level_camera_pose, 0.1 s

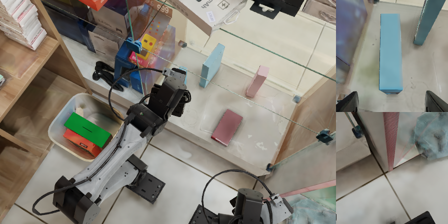R 259 894 36, 50 81 31, 54 -1 -84, 98. L 15 867 389, 23 71 67, 95 0 -32, 57. Camera 1065, 0 94 35, 100 0 0
R565723259550581531554499416098 L504717347523571567595500468057

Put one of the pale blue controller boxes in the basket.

L504716348524571567594500466056
